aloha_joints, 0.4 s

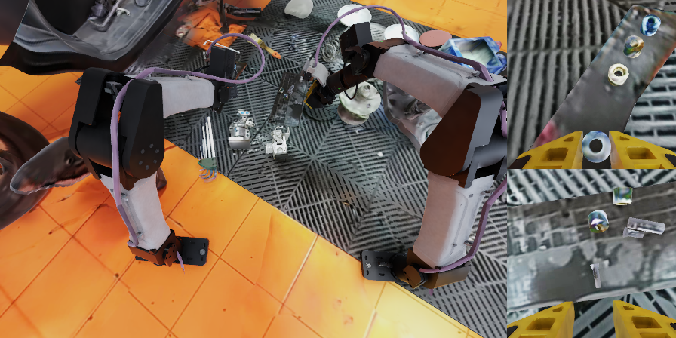R joints 17 140 116 -45 -29 -48, 503 -73 51, 17 55 -82, 94 -33 -3, 26. L joints -15 125 81 -4 -22 -20, 540 232 45, 70 21 -68, 25 -97 -4, 17. Camera 75 68 565, 30 5 -95, 7 -100 -3
[-0.257, 2.186, 1.417, -0.061, -0.393, -0.341, 0.18, 0.295, 2.438, 2.026, -0.786, -0.502, -0.835, 0.28]

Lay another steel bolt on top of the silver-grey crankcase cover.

[-0.247, 2.191, 1.449, -0.048, -0.376, -0.343, 0.00, 0.303, 2.436, 2.035, -0.784, -0.488, -0.828, 0.28]
